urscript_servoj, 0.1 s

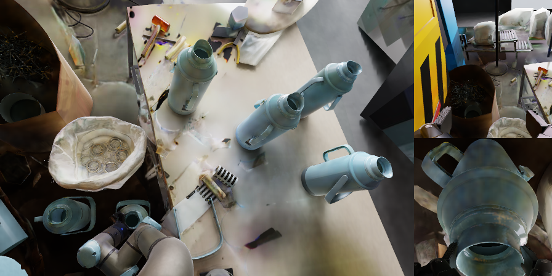R joints 139 -46 125 -162 -120 104, 284 18 399, 30 -41 -86, 79 61 -1, 74. L joints -69 -110 33 43 -84 12, 265 240 1274, 81 20 -55, 17 -98 -10, 87. Camera 296 1 1579, 30 -29 -91, -8 -96 27
servoj([2.4244, -0.7969, 2.1806, -2.8309, -2.0911, 1.8196]) # right
rq_move(41) # right
servoj([-1.2007, -1.9232, 0.5820, 0.7468, -1.4683, 0.2022]) # left
rq_move(1) # left

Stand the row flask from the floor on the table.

rq_move(157) # right
